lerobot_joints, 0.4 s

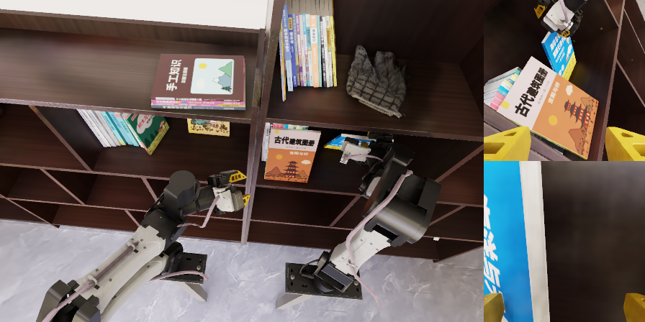R joints -28 101 37 50 -30 -97, 429 -355 218, 97 5 -22, 22 0 98, 72. L joints -25 36 9 13 36 44, 190 25 259, 46 -87 -19, -77 -28 -58, 44. Camera -138 11 950, 51 3 -86, 9 -100 2
{"right_j1.pos": -28.5, "right_j2.pos": 101.2, "right_j3.pos": 36.6, "right_j4.pos": 49.7, "right_j5.pos": -29.9, "right_j6.pos": -97.4, "right_grip.pos": 76, "left_j1.pos": -25.1, "left_j2.pos": 35.9, "left_j3.pos": 9.0, "left_j4.pos": 13.4, "left_j5.pos": 36.3, "left_j6.pos": 44.0, "left_grip.pos": 47}

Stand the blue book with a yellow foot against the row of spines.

{"right_j1.pos": -25.4, "right_j2.pos": 112.0, "right_j3.pos": 42.5, "right_j4.pos": 63.1, "right_j5.pos": -23.7, "right_j6.pos": -91.9, "right_grip.pos": 77, "left_j1.pos": -25.1, "left_j2.pos": 35.9, "left_j3.pos": 9.0, "left_j4.pos": 13.4, "left_j5.pos": 36.3, "left_j6.pos": 44.0, "left_grip.pos": 47}
